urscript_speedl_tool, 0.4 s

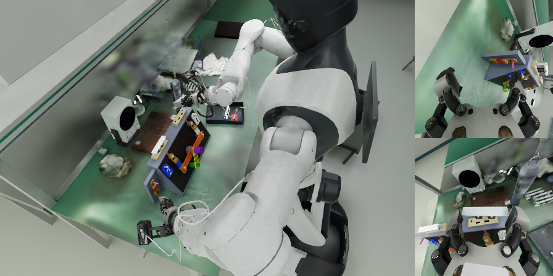R -125 716 782, -85 42 32, 45 26 85, 99. L -174 830 304, -61 66 44, -12 -62 77, 111. Camera 995, 0 79 62, 100 0 0

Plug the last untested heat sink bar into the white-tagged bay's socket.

speedl(in_tool([-0.035, -0.033, 0.009, 0.02, 0.17, -0.39]), a=5) # right
rq_move(131) # right
speedl(in_tool([0.000, 0.000, 0.000, 0.00, 0.00, 0.00]), a=5) # left
rq_move(19) # left
